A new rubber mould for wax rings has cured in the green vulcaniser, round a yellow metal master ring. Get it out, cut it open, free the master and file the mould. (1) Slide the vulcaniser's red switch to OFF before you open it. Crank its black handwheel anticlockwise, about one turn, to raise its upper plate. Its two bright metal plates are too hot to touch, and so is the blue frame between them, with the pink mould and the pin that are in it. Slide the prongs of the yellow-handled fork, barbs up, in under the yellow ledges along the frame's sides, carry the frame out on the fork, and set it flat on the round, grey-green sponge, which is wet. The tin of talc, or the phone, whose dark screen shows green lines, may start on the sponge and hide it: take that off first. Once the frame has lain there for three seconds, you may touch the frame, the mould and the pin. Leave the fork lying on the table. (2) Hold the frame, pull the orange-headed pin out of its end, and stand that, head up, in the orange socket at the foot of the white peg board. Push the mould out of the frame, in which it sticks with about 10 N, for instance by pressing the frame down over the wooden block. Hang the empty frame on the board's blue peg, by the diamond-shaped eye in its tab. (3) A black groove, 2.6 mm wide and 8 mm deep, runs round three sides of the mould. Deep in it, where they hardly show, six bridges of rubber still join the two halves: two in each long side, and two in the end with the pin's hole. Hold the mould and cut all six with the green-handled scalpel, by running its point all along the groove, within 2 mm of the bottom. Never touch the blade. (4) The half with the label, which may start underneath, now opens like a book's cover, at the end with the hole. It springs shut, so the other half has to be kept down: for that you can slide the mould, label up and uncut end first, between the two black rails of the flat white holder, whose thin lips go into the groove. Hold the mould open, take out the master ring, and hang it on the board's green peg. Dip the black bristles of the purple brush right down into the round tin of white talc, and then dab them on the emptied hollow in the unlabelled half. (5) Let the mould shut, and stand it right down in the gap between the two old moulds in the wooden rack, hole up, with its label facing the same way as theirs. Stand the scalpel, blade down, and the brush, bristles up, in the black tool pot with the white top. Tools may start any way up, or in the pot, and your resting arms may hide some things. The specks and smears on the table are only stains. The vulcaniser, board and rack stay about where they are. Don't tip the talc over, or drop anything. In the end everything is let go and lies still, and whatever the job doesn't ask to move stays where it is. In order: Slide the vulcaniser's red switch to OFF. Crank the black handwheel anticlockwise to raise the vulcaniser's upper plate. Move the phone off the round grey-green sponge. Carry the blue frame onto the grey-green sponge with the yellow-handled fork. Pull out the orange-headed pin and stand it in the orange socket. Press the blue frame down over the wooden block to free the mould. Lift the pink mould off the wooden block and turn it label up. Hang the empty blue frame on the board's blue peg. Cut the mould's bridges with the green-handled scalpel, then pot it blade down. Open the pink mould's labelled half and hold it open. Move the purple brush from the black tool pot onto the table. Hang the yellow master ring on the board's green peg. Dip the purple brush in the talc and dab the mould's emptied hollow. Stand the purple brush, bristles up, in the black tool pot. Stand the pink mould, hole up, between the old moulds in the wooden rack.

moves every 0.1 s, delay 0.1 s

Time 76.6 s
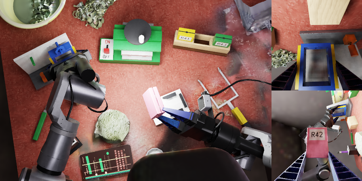C577 R514737289412476541468594486054e609703241 L441764338472580552412500452087e442716237

L501500500500500500515
L500501498
L500502498
hold
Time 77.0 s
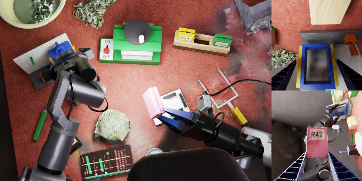C577 R514737289412476541468594486054e609703241 L441764338472581552412500452103e442716237

hold
L503493494
L506485489
L508475484501506503500
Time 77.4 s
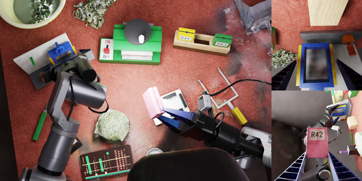C577 R514737289412476541468594486054e609703241 L442762337471581552412500452103e441716236

L508470478502512506500
L503480482503519509495
L498491488504524511495
L495496489503525513494
